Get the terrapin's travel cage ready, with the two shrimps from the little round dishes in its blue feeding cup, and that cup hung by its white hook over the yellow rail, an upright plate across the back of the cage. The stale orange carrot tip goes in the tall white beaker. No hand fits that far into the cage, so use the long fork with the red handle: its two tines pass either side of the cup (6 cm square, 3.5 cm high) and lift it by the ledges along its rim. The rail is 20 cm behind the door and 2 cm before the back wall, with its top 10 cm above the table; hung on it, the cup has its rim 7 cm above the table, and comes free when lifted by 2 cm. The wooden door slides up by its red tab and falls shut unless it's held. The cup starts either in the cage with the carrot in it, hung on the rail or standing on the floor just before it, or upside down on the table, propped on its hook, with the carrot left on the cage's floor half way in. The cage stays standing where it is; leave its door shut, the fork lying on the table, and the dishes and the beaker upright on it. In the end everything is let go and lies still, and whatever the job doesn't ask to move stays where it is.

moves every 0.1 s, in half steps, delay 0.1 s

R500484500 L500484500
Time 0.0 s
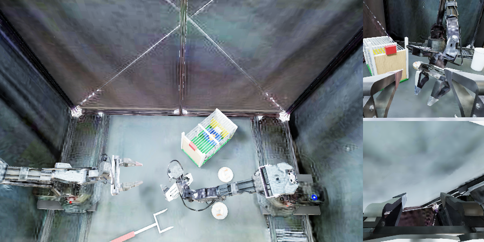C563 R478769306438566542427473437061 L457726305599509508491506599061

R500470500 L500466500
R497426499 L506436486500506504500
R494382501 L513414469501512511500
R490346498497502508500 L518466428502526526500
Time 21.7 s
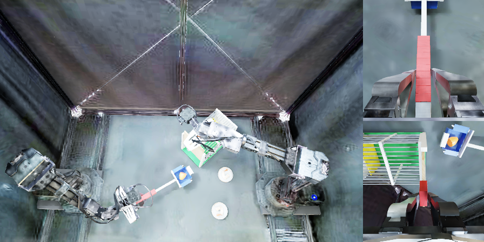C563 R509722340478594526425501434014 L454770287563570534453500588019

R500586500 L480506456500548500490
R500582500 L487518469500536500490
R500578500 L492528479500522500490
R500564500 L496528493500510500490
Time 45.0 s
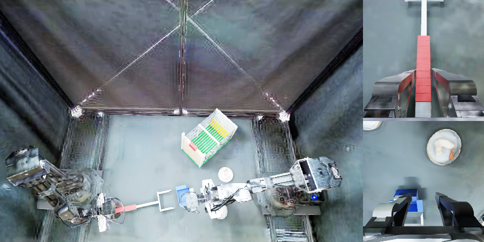C563 R526765278484599498516501401038 L430778275570570515479499598019

R602538436506502463492
R567542464504502476500
R539546485503500487500
R521534501502502495500
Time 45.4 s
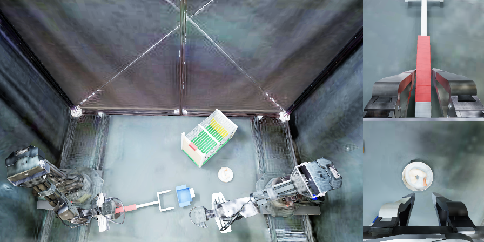C563 R537770270498600500516500401031 L430778275570570515479499598019

R514520502
R513512503
R513510503
R513510503
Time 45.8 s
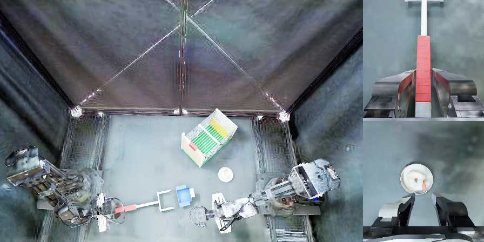C563 R538772270498600500514500401031 L430778275570570515479499598019

R513508503
R510506502
R507504501
R504502500
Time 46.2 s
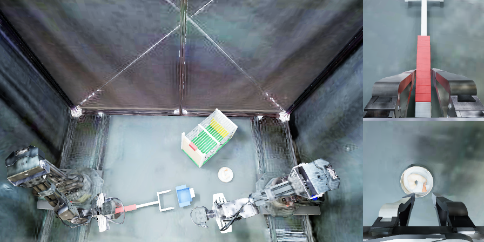C563 R539773270499600500514500401031 L430778275570570515479499598019

hold
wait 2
R502510499499494498500
R502518499499488498500
R502522499500488500500
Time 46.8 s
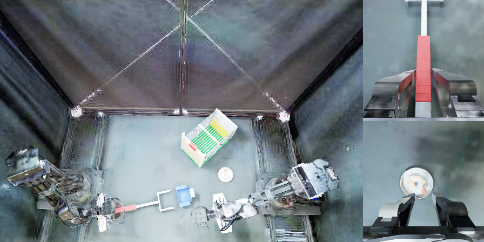C563 R539775270500600501516501401031 L430778275570570515479499598019

R500522500500494500500
R500520500
R500518500
R498516501
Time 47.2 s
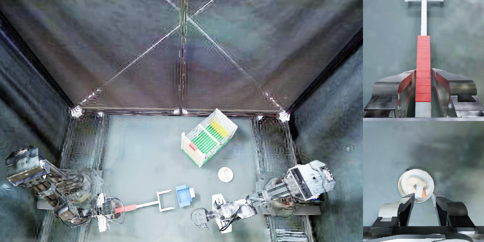C563 R540778270501600501519500402031 L430778275570570515479499598019

R499516503
R499512503
R498508505500498500494
R497504508500498500494
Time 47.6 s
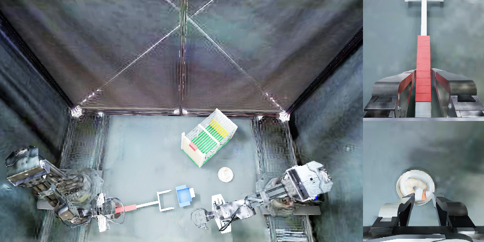C563 R539781270501600501519500402029 L430778275570570515479499598019

R498504505501498502488
R499506503501498502490
R501508502500500500494
R499508503
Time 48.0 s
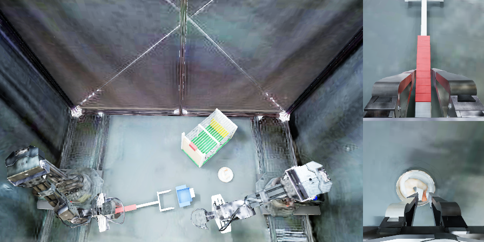C563 R539782270500600501520501402017 L430778275570570515479499598019

R500504500
hold
R499500503500500500494
R499500503500500500494
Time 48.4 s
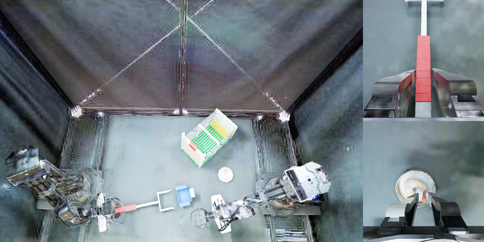C563 R539782270501600501520501402016 L430778275570570515479499598019

R499500503500500500492
R499500503500500500493
R499500503500500500495
R499500503500500500495
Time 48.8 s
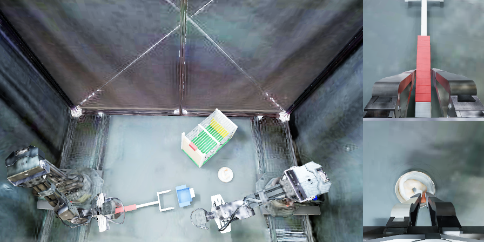C563 R539783270501600501520501402007 L430778275570570515479499598019

R500500500500500500495
R500500500500500500495
R500500500500500500504
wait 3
R500486500
R500470500
R497430499
R491394500
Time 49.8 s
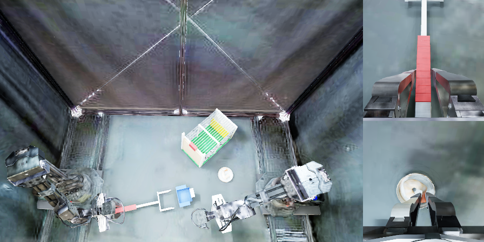C563 R541780271502600501520501402007 L430778275570570515479499598019

R456384511498500505500
R426388522496500506500
R392426539
R374456548
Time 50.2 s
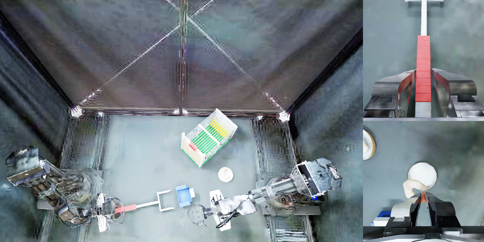C563 R534764273502600501521501402007 L430778275570570515479499598019

R363478553
R361484552
R369490548
R380494542
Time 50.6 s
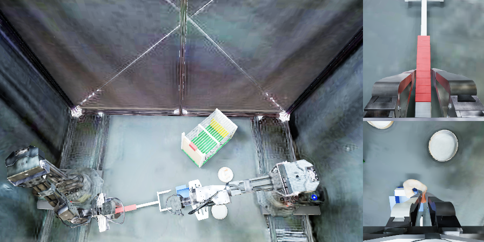C563 R509762284502600501520500402007 L430778275570570515479499598019

R420506527
R456514511
R477506503
R483494497499498507500
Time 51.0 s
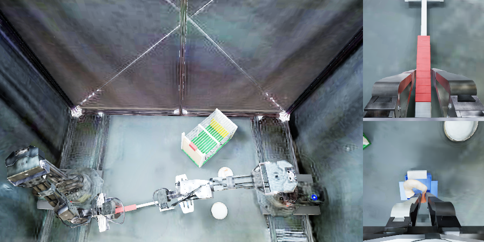C563 R501765288503600501520500402007 L430778275570570515479499598019

R485486496499498507500
R487484496500498504500
R489484496
R489484496
